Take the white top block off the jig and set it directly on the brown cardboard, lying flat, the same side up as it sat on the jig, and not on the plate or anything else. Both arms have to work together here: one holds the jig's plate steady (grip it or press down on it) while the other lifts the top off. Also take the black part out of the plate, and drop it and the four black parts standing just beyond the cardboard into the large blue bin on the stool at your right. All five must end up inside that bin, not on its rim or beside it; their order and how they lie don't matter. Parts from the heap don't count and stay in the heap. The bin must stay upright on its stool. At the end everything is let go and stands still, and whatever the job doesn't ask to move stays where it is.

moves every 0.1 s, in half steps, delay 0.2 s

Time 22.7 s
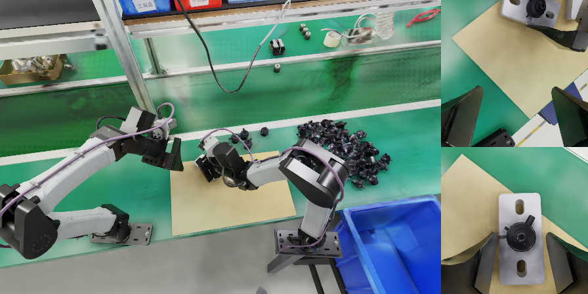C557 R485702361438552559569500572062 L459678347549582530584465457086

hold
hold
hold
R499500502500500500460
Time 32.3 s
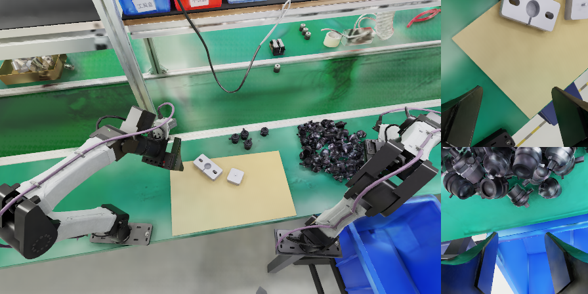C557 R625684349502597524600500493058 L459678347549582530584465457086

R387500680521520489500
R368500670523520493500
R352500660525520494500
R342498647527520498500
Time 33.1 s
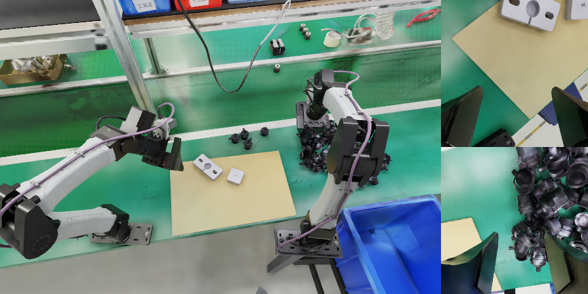C557 R576687391504594534600498495058 L459678347549582530584465457086

R363494571527518510500
R385492558527516510500
R411492549523516509500
R440490545521514508500
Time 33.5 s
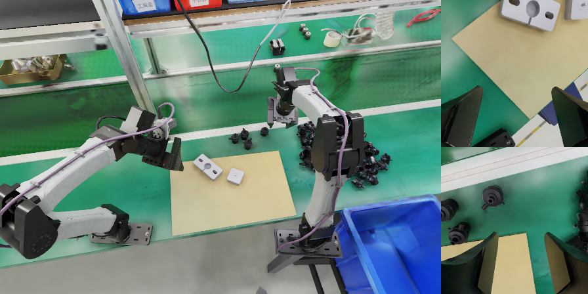C557 R552688397502592540600501494058 L459678347549582530584465457086

R467488543518512504500
R483488539517510503500
R488488535515508502500
R488490535515508502500
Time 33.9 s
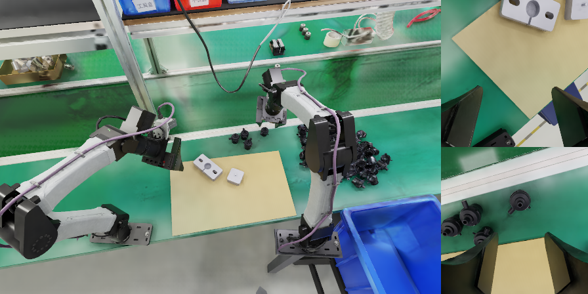C557 R546688399501591542600503491058 L459678347549582530584465457086

R489490533515506502500
R486490534515506502500
R488490528512504503500
R490494520508502502500
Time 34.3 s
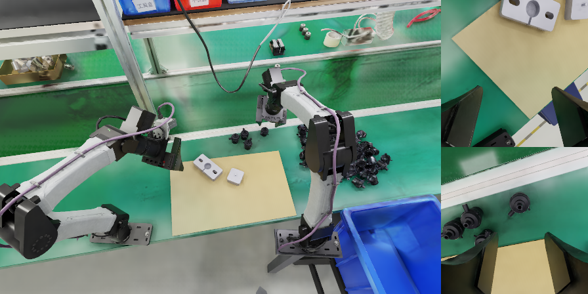C557 R546688400502590544599503489058 L459678347549582530584465457086

R495496511
R500500504
hold
hold
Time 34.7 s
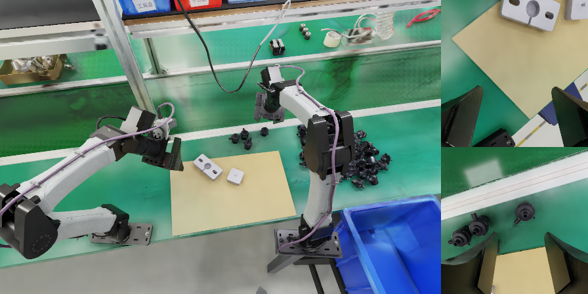C557 R544687403502588548599505488058 L459678347549582530584465457086

hold
R506506501500510500500
R509512505502520501500
R511526509500528500500
R513542510497532501500
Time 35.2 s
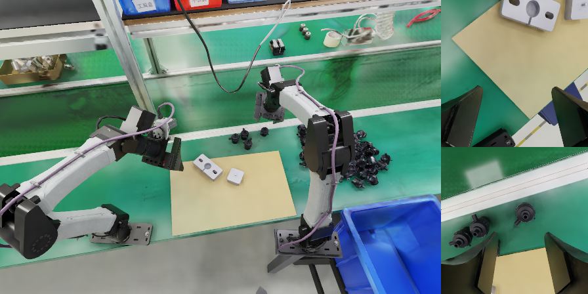C557 R545687404503588548599505485058 L459678347549582530584465457086

R511560505492524498500
R508566502490516496500
R506558499490508496500
R504548498490504496500
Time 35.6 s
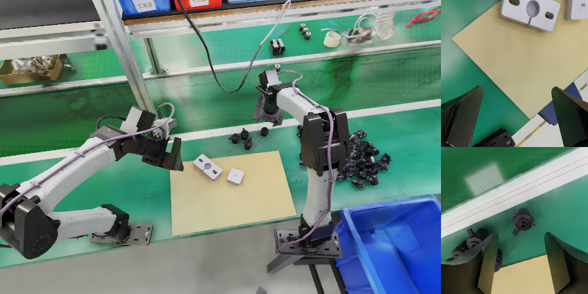C557 R546695405509589545596504473058 L459678347549582530584465457086

R502540497492502498500
R502534497494502499500
R502528497494502499500
R502520497
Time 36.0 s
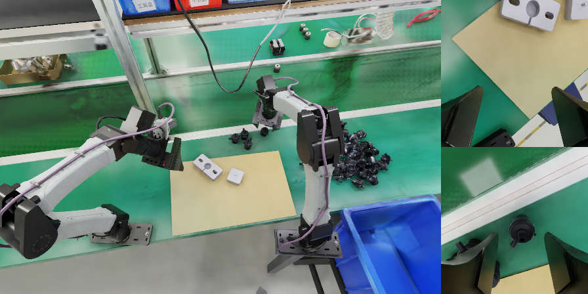C557 R546702405511591541596501471058 L459678347549582530584465457086

R502520497
R502518497
R502516497497500498500
R503520495497500498460
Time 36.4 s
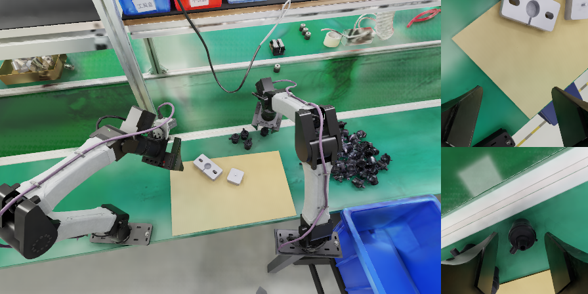C557 R546705405511591540596501471058 L459678347549582530584465457086

R505524491495500497460
R502518492497500498468
R504514490497500498481
R504514490497500498481
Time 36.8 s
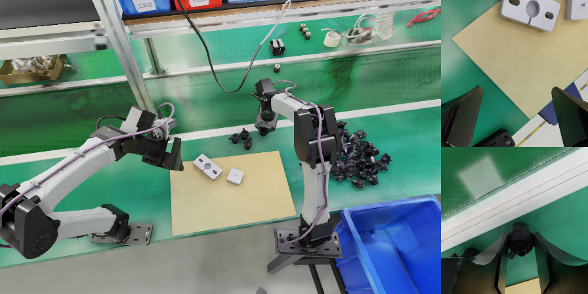C557 R546706406511591540596501470032 L459678347549582530584465457086

R504514490497500498481
R504514490
R505514489
R504514486494500499490
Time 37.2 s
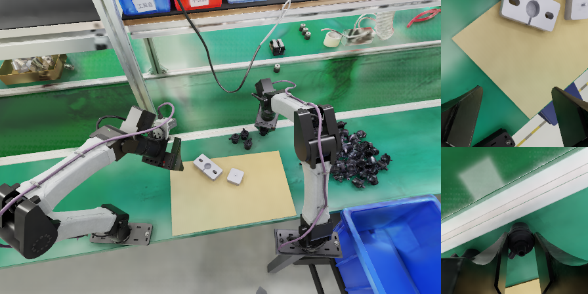C557 R546706406511591540596501470032 L459678347549582530584465457086

R504514486494500499490
R504514486
R504514486
R503488488500500500490
R503460488504500500490
R504418486512500503490
R507378485519500507490
R515362472522504506490
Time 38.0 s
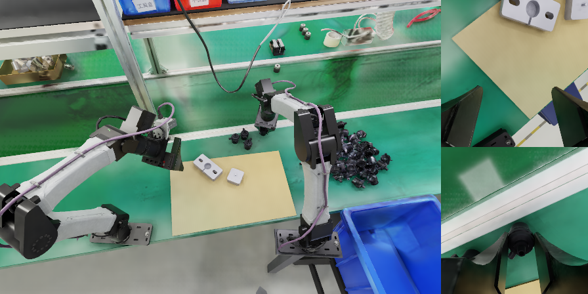C557 R546706406512591541596501470032 L459678347549582530584465457086

R525364459521506508490
R537402436513508506490
R545438422502510504490
R551460416498512503490
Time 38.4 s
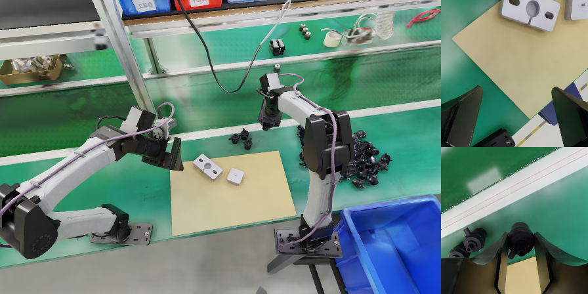C557 R547690400510586549595506470032 L459678347549582530584465457086

R554462420498512503490
R551458421501512503490
R548454422502510504490
R548456422502510504490
